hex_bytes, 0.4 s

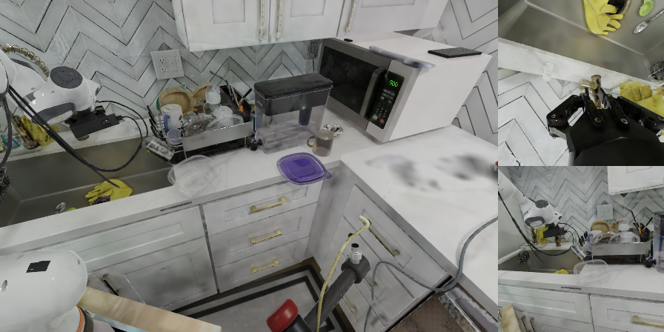R -639 462 827, -44 71 56, -78 2 -63, 30. Camera 588, 0 64 77, 100 1 0

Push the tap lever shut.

63E73082A84970C855A8E
